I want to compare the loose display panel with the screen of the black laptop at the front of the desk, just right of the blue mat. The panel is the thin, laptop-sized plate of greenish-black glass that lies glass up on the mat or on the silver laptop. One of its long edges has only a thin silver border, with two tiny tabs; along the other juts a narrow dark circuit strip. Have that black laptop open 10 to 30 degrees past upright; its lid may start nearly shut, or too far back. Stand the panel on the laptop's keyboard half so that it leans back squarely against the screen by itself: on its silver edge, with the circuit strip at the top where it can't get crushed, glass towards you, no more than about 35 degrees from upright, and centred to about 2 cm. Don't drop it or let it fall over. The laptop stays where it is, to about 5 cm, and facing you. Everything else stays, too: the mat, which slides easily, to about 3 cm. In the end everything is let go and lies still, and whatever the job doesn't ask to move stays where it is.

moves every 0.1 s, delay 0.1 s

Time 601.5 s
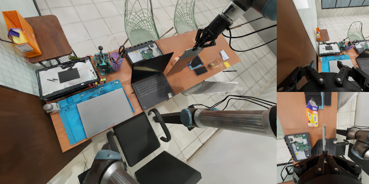C570 R608598350483596479538486408006 L428565247477583551593503536087

R501505500
R501504500
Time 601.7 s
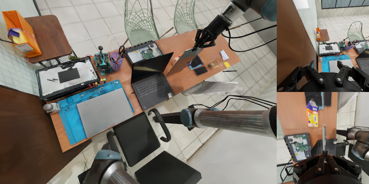C570 R608598350484596479538486408006 L428565247477583551593503536087

R500504499501499499494
R500504499
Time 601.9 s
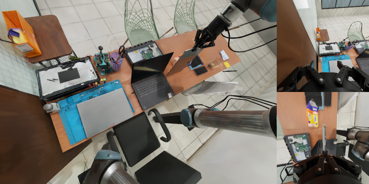C570 R608599350484596479538486408006 L428565247477583551593503536087

R500504499
R500504500
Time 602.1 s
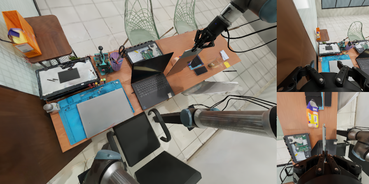C570 R608600350485597479538487409006 L428565247477583551593503536087

R500503500
R500503500
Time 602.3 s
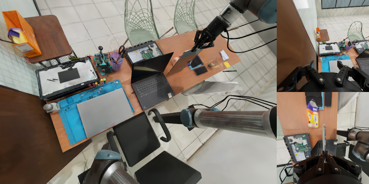C570 R608600350485597480538487409006 L428565247477583551593503536087

R500503500
R500504500
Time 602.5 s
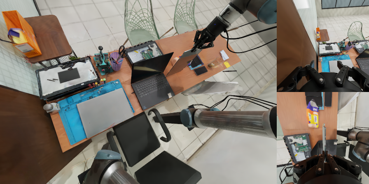C570 R608600350485597480538487409006 L428565247477583551593503536087

R500504500
R500504499
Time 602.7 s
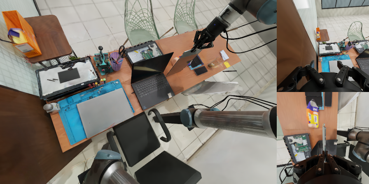C570 R608601350485597480538487409006 L428565247477583551593503536087

R500504499
R500500500
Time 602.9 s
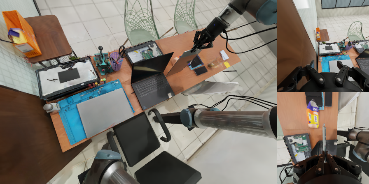C570 R608601351485597480538487409006 L428565247477583551593503536087

hold
R500499500
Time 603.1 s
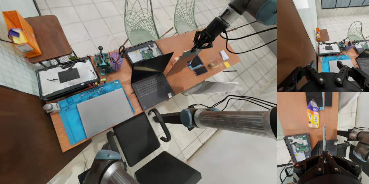C570 R608601351485597480538487409006 L428565247477583551593503536087

R500498500
R500497501
R500497501
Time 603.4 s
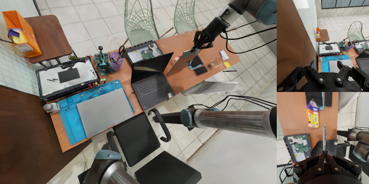C570 R608601351485597480538487409006 L428565247477583551593503536087

R500498501
hold
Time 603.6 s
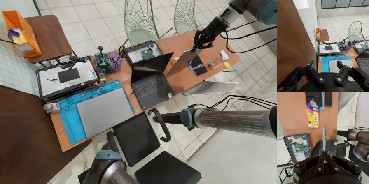C570 R608601351485597480538487409006 L428565247477583551593503536087

hold
hold
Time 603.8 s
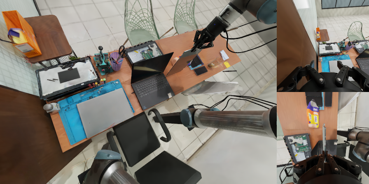C570 R608601351485597480538487409006 L428565247477583551593503536087

R494499496502500497494
R487499492503499494494
R480499488504499492494
R475499486505499490494
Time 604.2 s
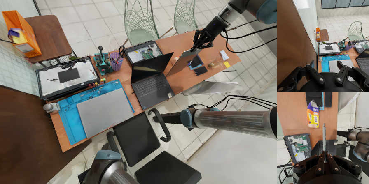C570 R607600350488597481539487409006 L428565247477583551593503536087

R473499485505499489494
R471499485505499489494
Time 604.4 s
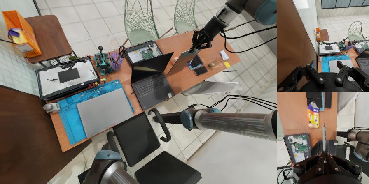C570 R603600348492598483538487409006 L428565247477583551593503536087

R471500485506499489494
R470500485506499489494
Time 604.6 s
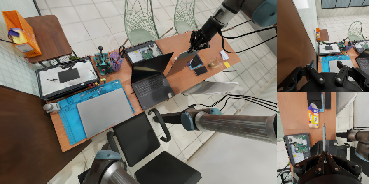C570 R601600347496599484538487409006 L428565247477583551593503536087

R470501485506499489494
R470502486506499488494
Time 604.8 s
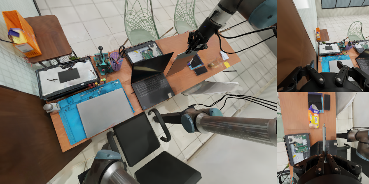C570 R596600345502599487538487408006 L428565247477583551593503536087

R470503486505499488494
R470504486505499488494
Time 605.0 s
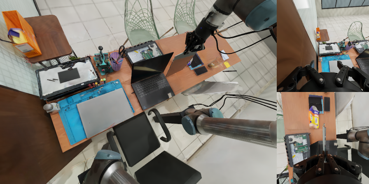C570 R593600343507599489538488408006 L428565247477583551593503536087

R471505486505499488494
R471505486505499489494
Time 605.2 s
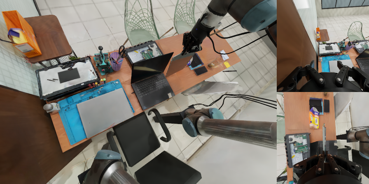C570 R589601341512599491538487408006 L428565247477583551593503536087

R470506485506499489494
R470507485506499488494
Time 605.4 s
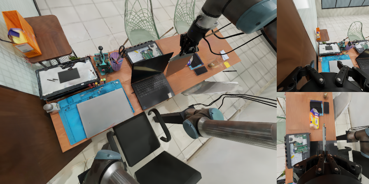C570 R586601340517598493538487408006 L428565247477583551593503536087

R468509484506498488494
R468510484506498487494
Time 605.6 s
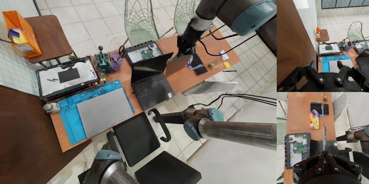C570 R582602338521598496538488408006 L428565247477583551593503536087

R466511483506498487494
R466513482507498486494
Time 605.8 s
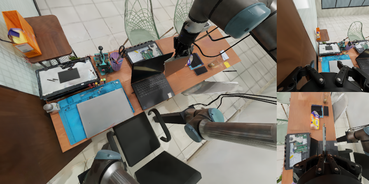C570 R578603336527596498538488408006 L428565247477583551593503536087

R464515481507499485494
R463517480508499484494
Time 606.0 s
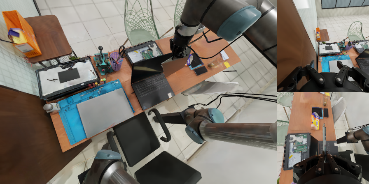C570 R575604335531595500538488408006 L428565247477583551593503536087

R461520479508498483494
R459522478509498482494
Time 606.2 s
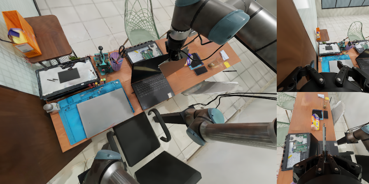C570 R569607332539592504537488408006 L428565247477583551593503536087

R457526477509498481494
R455530475510498480494
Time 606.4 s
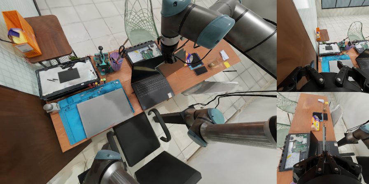C570 R566609330544590507537489408006 L428565247477583551593503536087

R455534475510498479494
R455538474511497479494
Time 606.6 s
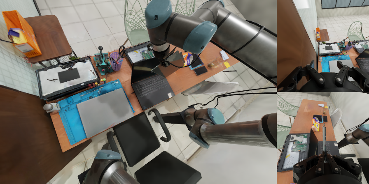C570 R560612327551585510537489408006 L428565247477583551593503536087

R457542475511497478494
R459545475511497478494
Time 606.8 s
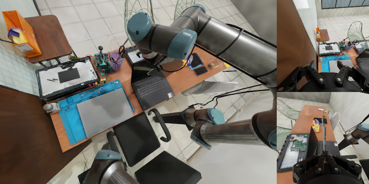C570 R554618323560578515537489408006 L428565247477583551593503536087

R461548476511497478494
R463550477511497478494
